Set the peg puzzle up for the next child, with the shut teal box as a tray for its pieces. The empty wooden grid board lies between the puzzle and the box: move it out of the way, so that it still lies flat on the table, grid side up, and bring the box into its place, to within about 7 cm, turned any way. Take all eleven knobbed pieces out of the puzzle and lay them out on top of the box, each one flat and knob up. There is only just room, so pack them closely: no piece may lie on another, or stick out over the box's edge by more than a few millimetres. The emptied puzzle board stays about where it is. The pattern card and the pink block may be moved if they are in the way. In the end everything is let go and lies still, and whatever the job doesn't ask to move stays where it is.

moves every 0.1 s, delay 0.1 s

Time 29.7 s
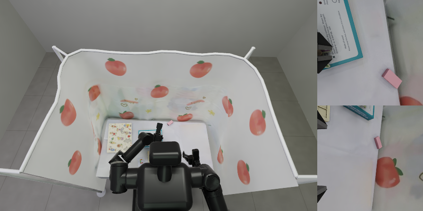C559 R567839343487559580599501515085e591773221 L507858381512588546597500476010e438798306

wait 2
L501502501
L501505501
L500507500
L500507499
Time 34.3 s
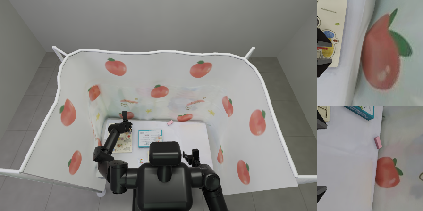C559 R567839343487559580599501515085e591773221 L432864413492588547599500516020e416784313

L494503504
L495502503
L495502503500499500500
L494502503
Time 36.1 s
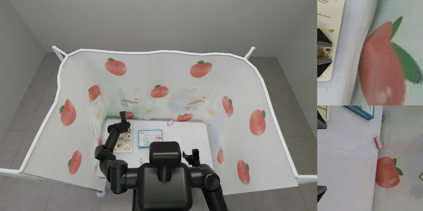C559 R567839343487559580599501515085e591773221 L429870415491588547598500518020e418784316

hold
hold
L500500499500500500487
L500500499500500500487
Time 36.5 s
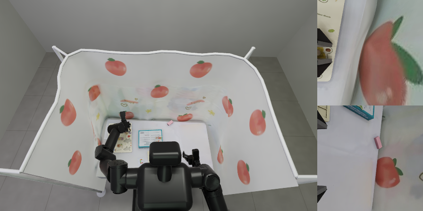C559 R567839343487559580599501515085e591773221 L429870415491588547598500518015e418784316

L500500499500500500493
hold
L499499499
L498497500
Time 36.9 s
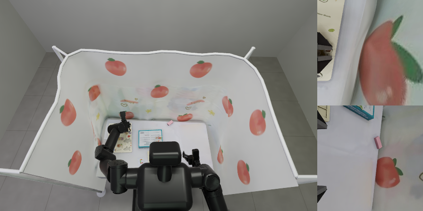C559 R567839343487559580599501515085e591773221 L429870415491588547598500518010e418784316

L499490500500501500500
L501483500500503500500
L507477499500505500500
L512475497500506500500
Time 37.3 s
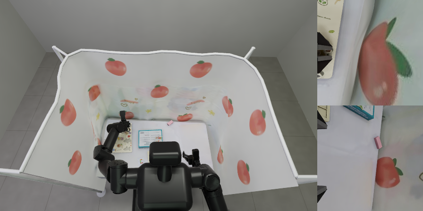C559 R567839343487559580599501515085e591773221 L430864414493588547599500515010e415783315

L520477496501507500500
L524481494501507500500
L530489491500507500500
L531495491500506500500
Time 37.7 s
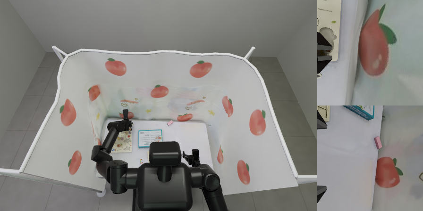C559 R567839343487559580599501515085e591773221 L439856412497587548600501505010e414783313

L534499490500506500500
L535501490499507500500
L536501490499507499500
L535500491500507499500e513509498
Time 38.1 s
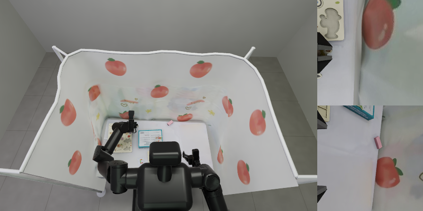C559 R567839343487559580599501515085e591773221 L452856409501588548600500497010e416785313

L535500490500507500500e514510498
L536501489500507499500
L535500491500507500500
L534501490499507500500
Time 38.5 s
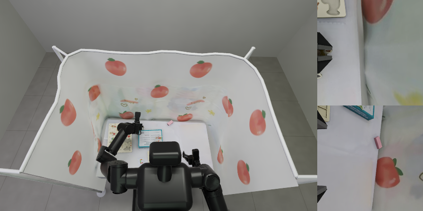C559 R567839343487559580599501515085e591773221 L465856405506588548599501487010e421788313

L536499491500507500500
L534498492500506500500
L535499491500506500500
L535499492500507500500
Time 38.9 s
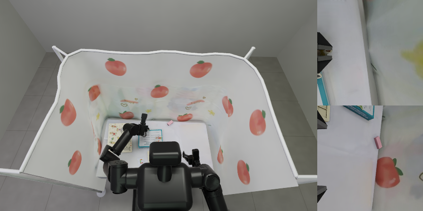C559 R567839343487559580599501515085e591773221 L479856401509588547598501479010e426790314

L536499491500507500500
L535499492500506500500
L532501492500506499500
L526501493500505500500
